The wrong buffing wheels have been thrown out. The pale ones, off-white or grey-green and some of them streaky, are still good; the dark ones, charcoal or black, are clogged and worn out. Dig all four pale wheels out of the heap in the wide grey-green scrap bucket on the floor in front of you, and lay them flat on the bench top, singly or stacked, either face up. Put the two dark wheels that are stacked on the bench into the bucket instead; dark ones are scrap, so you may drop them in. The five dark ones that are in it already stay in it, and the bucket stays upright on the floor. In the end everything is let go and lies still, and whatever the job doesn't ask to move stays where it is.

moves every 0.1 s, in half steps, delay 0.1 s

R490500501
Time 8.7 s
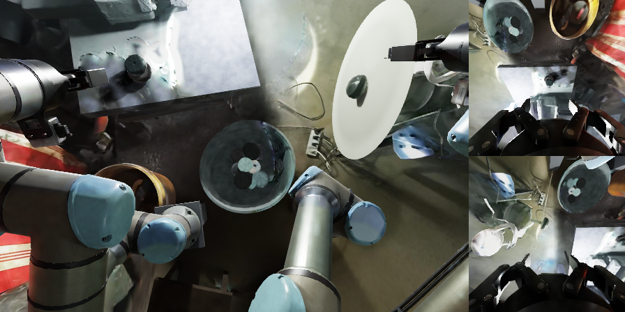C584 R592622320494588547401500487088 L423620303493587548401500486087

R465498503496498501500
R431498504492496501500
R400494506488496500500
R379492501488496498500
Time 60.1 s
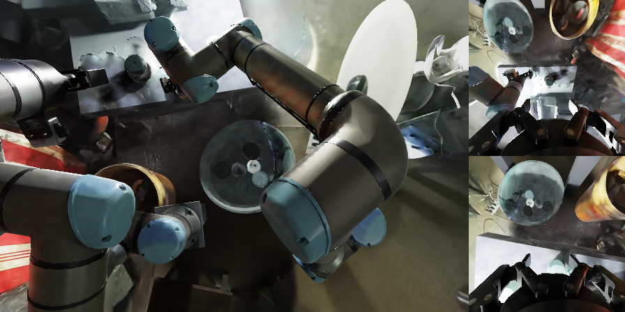C584 R464710329500600501406501466087 L423620303493587548401500486087

R587600413500492502500
R597598403500492502500
R602592393498494502500
R603582387498494500500
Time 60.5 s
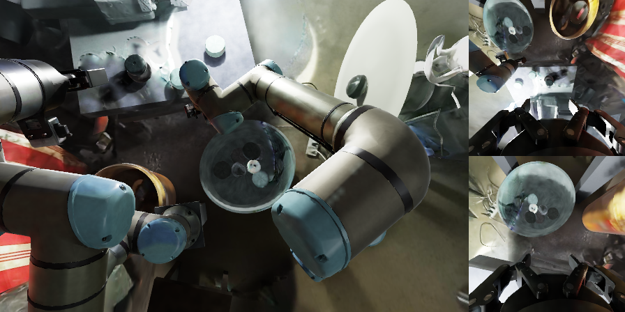C584 R481728312500600500408500461087 L423620303493587548401500486087

R601570387500494500500
R592558394500494500500
R580544408500494500500
R561530428
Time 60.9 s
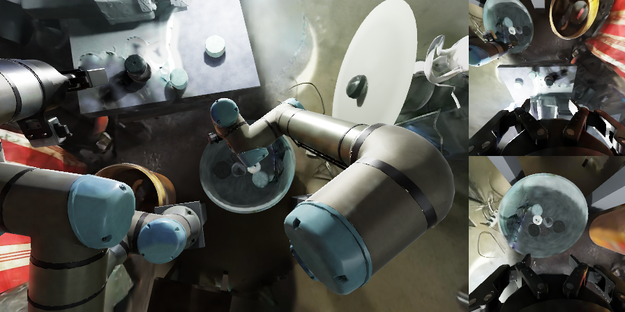C584 R498739292500600500409500458087 L423620303493587548401500486087

R537516455
R517506480
R505500497
hold
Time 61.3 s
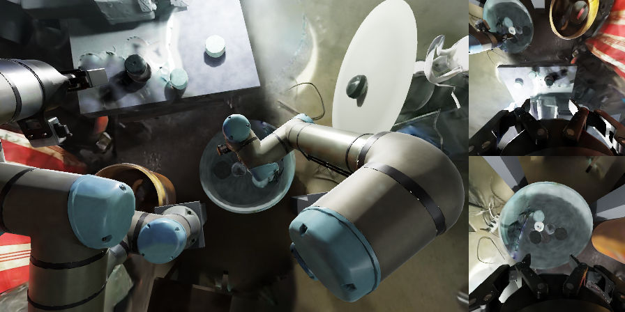C584 R503742286500600500410500457087 L423620303493587548401500486087

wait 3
R500506502
R501522506500496500500
R503550510
R506578515498492500500
R512602516496492499500
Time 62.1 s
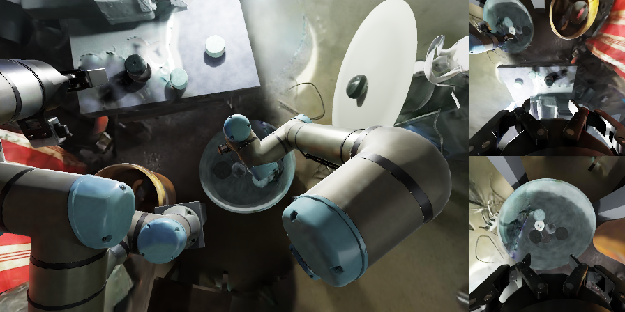C584 R503749288500600500411500455087 L423620303493587548401500486087

R518622515496488499500
R525638508496488499500
R533652497494488501500
R542658486494488501500
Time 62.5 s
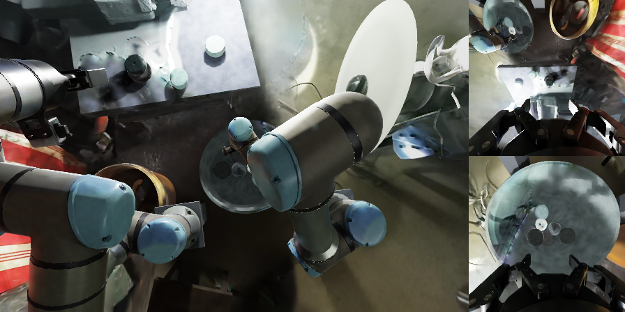C584 R507772290500600497414499449087 L423620303493587548401500486087

R551660471494486501500
R556656457496486501500
R559648442494486501500
R562636432494488501500
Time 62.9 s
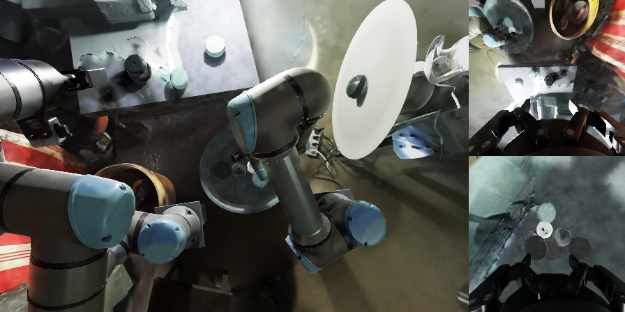C584 R517800283499600494419496442087 L423620303493587548401500486087

R559622426496488501500
R557604423496490501500
R551586426496490501500
R543566435496492501500
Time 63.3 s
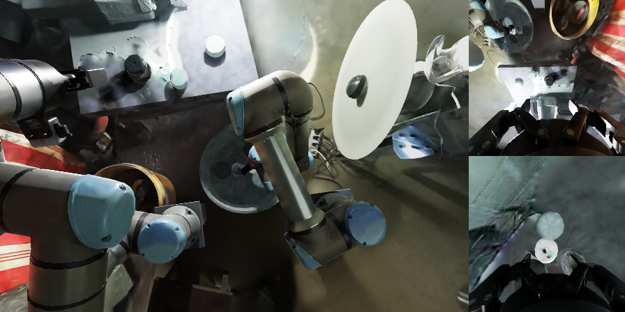C584 R527819270499600491423493436087 L423620303493587548401500486087

R532548448498494502500
R519528466
R508514485
R503504496
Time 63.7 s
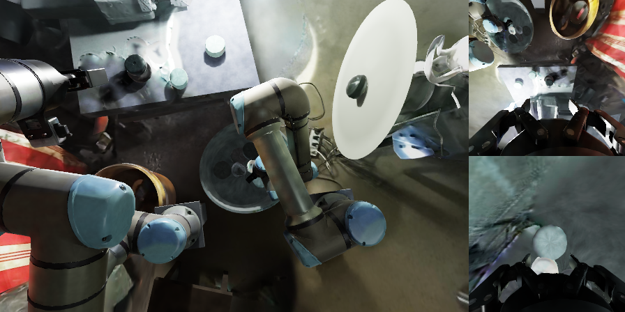C584 R531825263498599490425492434087 L423620303493587548401500486087

hold
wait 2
R501510496
R501516492
R499518494
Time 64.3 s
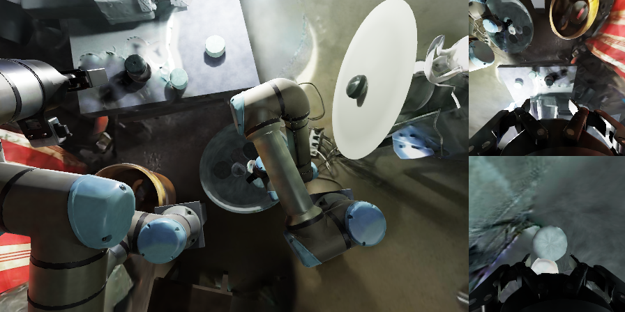C584 R531827263498599490425492434087 L423620303493587548401500486087

R499516496
R498520498
R500516498
R501514496
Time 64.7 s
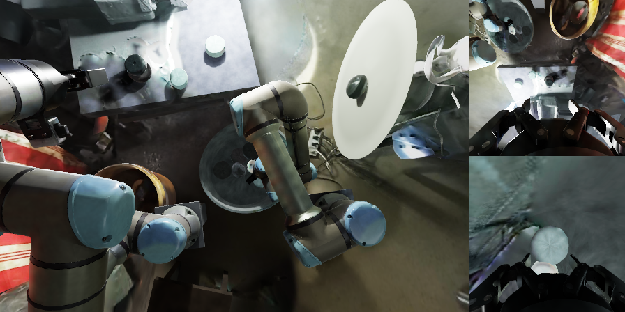C584 R531830262498599490425492434087 L423620303493587548401500486087

R503512494
R505512491
R508508489
R510504489
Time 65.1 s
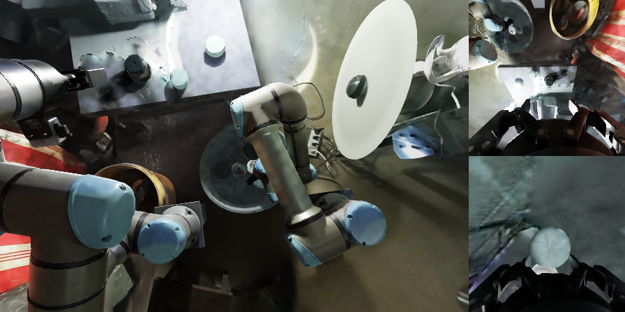C584 R532831261498599490425492434087 L423620303493587548401500486087

R510504487
R510504489
R507504491
R507502491
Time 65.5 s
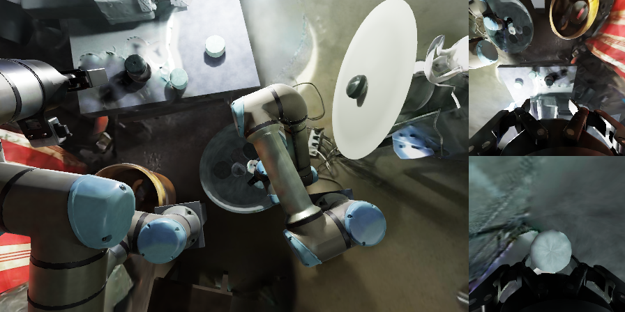C584 R534832259498599490425492434087 L423620303493587548401500486087

R505502493
R507502493
R505502495
R505502495
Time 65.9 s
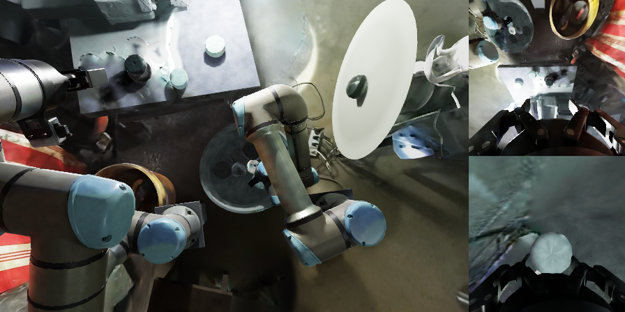C584 R534832258498599490425492434087 L423620303493587548401500486087

R505502495
R505502493
R505502493
R505502495
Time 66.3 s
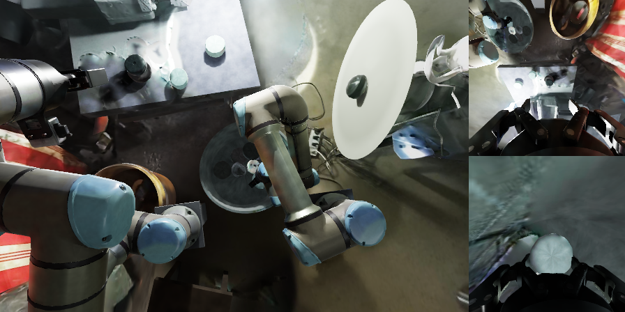C584 R535833257498599490425492434087 L423620303493587548401500486087

R505502495
R505500495
R505500495
R505502495
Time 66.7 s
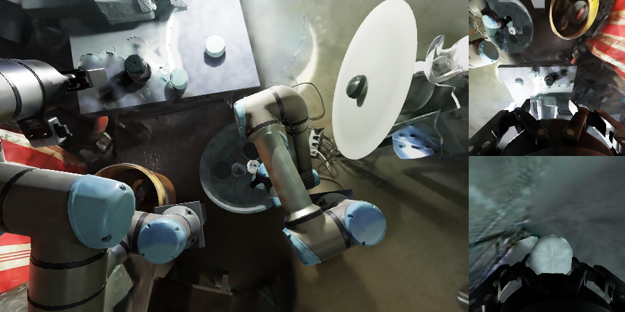C584 R536833257498599490425492434087 L423620303493587548401500486087

R505502495
R505502495
hold
hold
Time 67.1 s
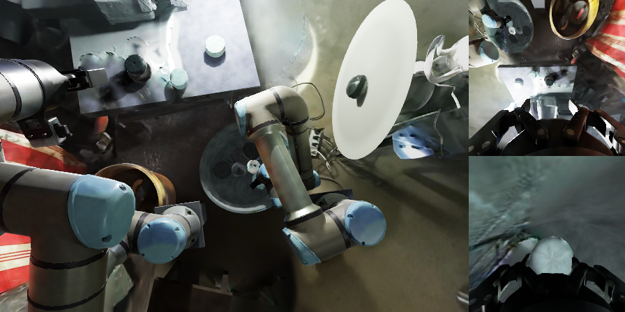C584 R536833256498599490425492434087 L423620303493587548401500486087

hold
hold
R500500500500498500460
R500500500500500500460
R500500500500500500460
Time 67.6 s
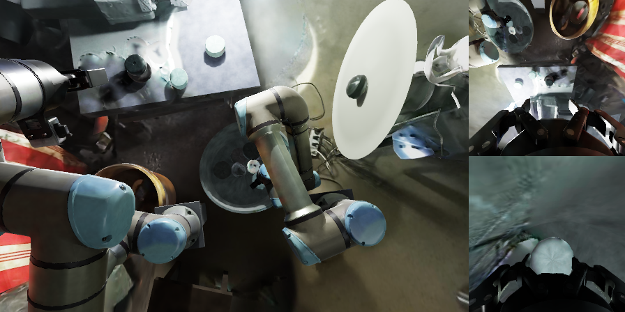C584 R536833256498599490425492434081 L423620303493587548401500486087

R500498500500500500460
R499468504500500500460
R499438506500500500460
R491402519
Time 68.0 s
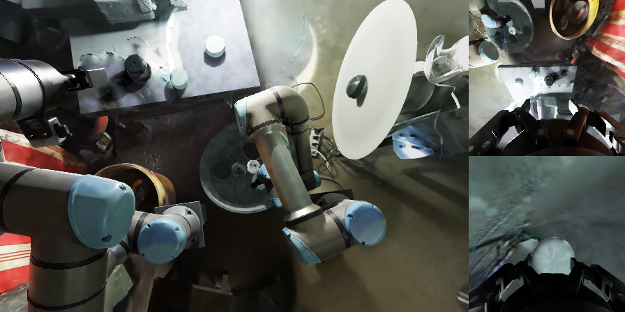C584 R536828256499599490425492434081 L423620303493587548401500486087

R486388526502502500490
R477378533504504499490
R473380535504506499490
R469382536504506499490
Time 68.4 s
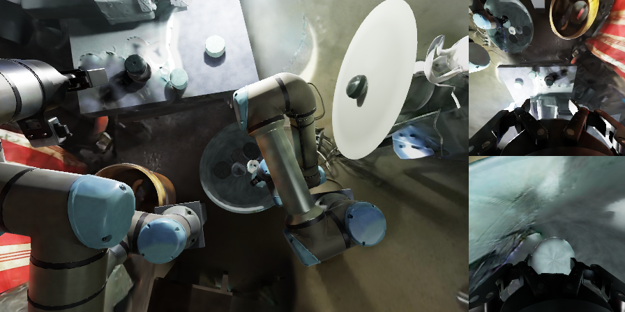C584 R533808261499600491424494436081 L423620303493587548401500486087

R469382536502506500490
R469382536502504500490
R468380538504506501490
R466382540504506499490
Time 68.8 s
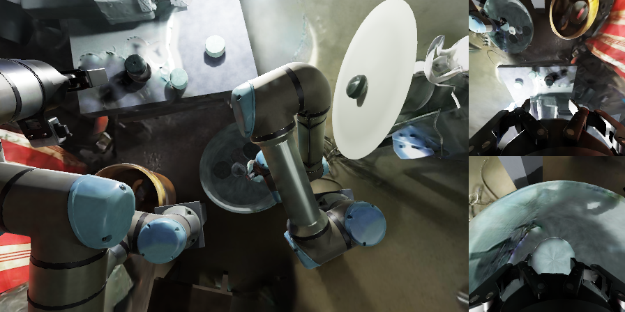C584 R528787267499600492422494438081 L423620303493587548401500486087

R466382540504506499490
R464382541504506499490
R464382543504506501490
R464384543504506501490
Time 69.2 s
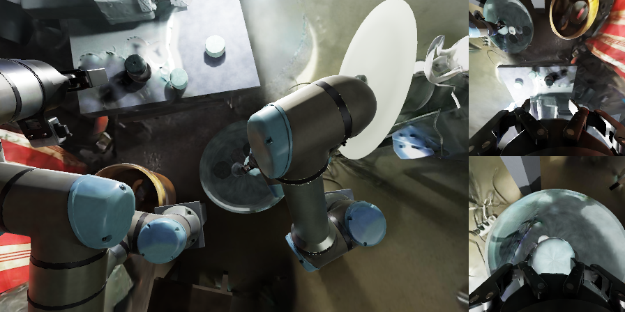C584 R521763275500600495419497442081 L423620303493587548401500486087

R463384545504506501490
R462384543504506501490
R462382543504506501490
R464382543504506501490
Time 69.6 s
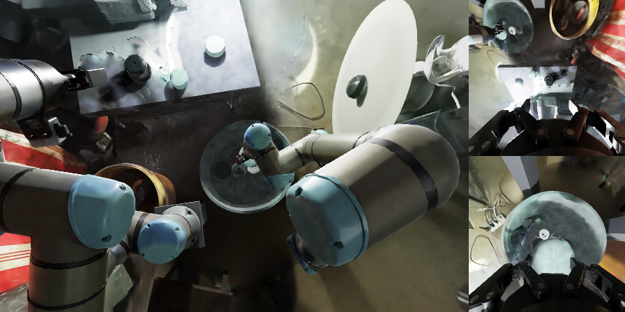C584 R516745281500600496417497444081 L423620303493587548401500486087

R464382543504506499490
R464384543504506499490
R462384543504506499490
R464384543504506501490
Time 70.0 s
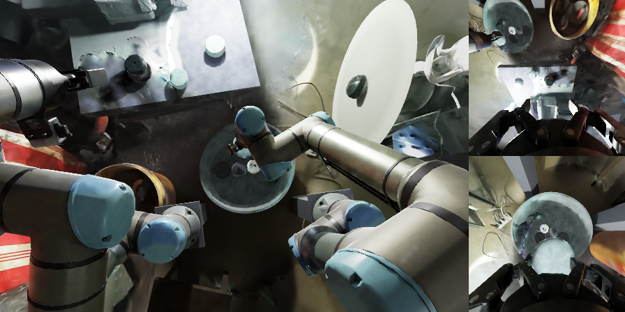C584 R510725289500600498415499447081 L423620303493587548401500486087

R464384543502506500490
R469400536502506500490
R474416529
R486454514
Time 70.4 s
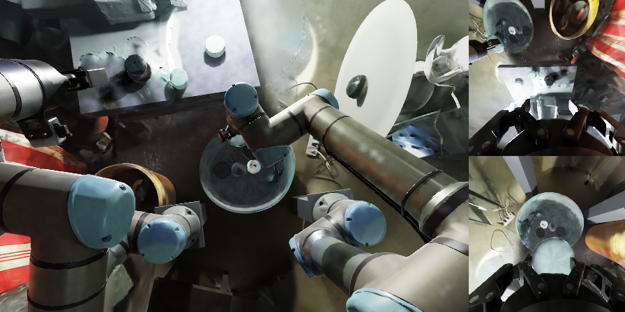C584 R504707295501600499413500451081 L423620303493587548401500486087

R493478507
hold
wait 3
R492498511500502500490
R479498535500504500490
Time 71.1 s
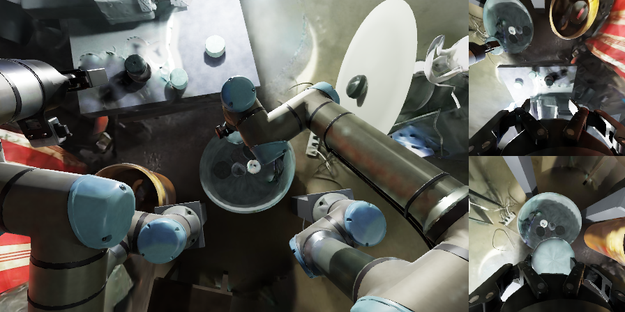C584 R503704296500600500413500451081 L423620303493587548401500486087

R458500571496508497490
R439508604494510497490
R425518633492512497490
R421532646492514497490
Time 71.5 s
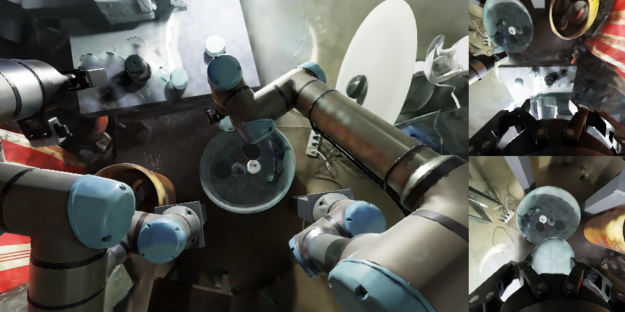C584 R493705313501600497410500456081 L423620303493587548401500486087

R420544652490514497490
R423556645490514497490
R433564632490514497490
R444566609492512497490
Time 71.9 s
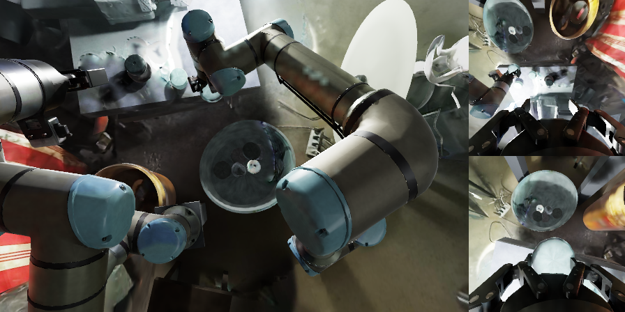C584 R479713339503600492407500463081 L423620303493587548401500486087

R460558585494510497490
R477540551496506497490
R493520523
R501508504
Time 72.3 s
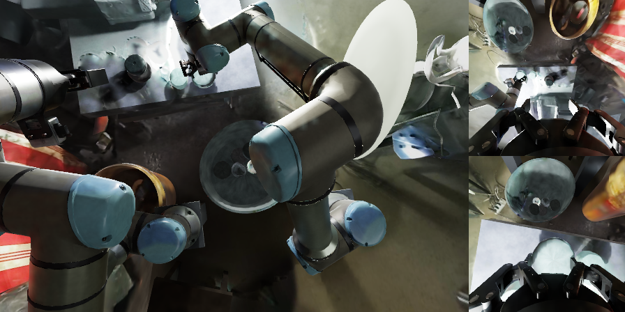C584 R473720351504599490405500468081 L423620303493587548401500486087

R502504500
R502504500
R502504500
R502504500
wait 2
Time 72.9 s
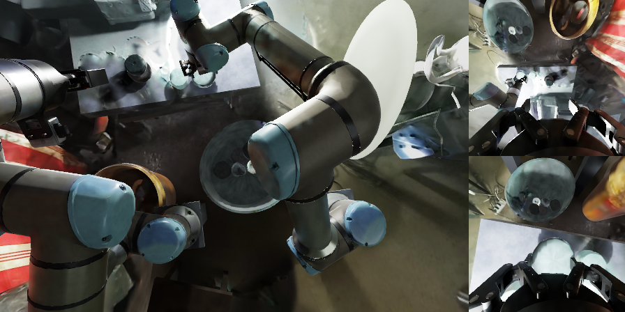C584 R473721351504599489405500468081 L423620303493587548401500486087

hold
R500502500
R500504500
R500506500
R500506500
R500506500
R502508500
